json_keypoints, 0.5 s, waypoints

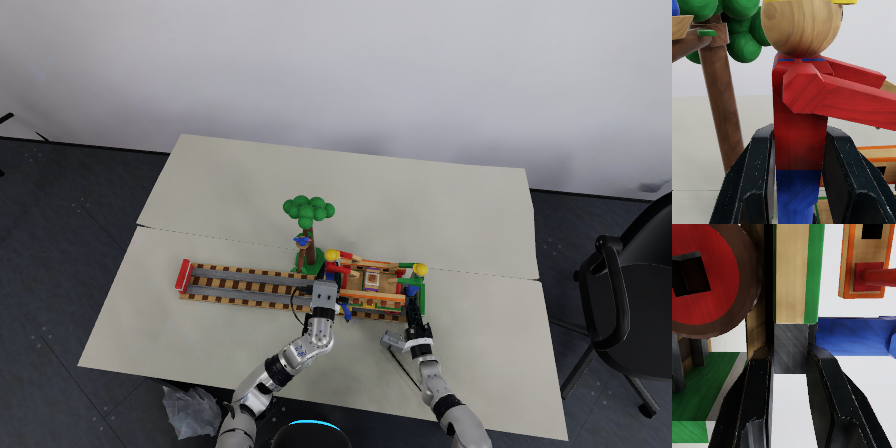R 401 -192 73, 98 20 -2, 2 1 100, 16. L 435 11 189, 100 -4 1, -4 -100 -1, 22. Camera 49 -21 1073, 49 3 -87, 9 -100 1
{"right": {"points": [283.7, -216.3, 75.4, 400.9, -192.2, 55.5, 401.5, -192.0, 91.3]}, "left": {"points": [314.7, 16.5, 188.0, 433.7, -9.7, 188.5, 435.5, 32.3, 189.1]}}

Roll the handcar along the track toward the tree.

{"right": {"points": [283.7, -216.3, 75.4, 401.0, -192.1, 56.6, 401.5, -191.9, 90.3]}, "left": {"points": [314.1, 15.7, 183.8, 433.1, -7.9, 183.8, 434.8, 28.1, 184.0]}}
